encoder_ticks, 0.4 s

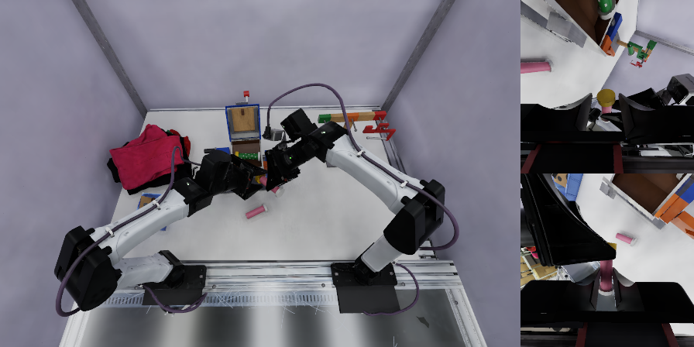R joints 37 95 88 -58 -31 12, 229 -13 213, -1 64 -76, 52 -65 -55, 23. L joints -39 71 47 -12 7 -94, 259 21 202, 55 -61 -57, 50 -31 81, 54. Camera -114 14 860, 51 1 -86, -1 -100 -2
2469,3125,3051,1389,1694,2188,23,1604,2861,2588,1917,2126,981,54

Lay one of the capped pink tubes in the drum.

2487,3244,3262,1327,1733,1871,0,1637,2738,2587,1770,2155,1041,54
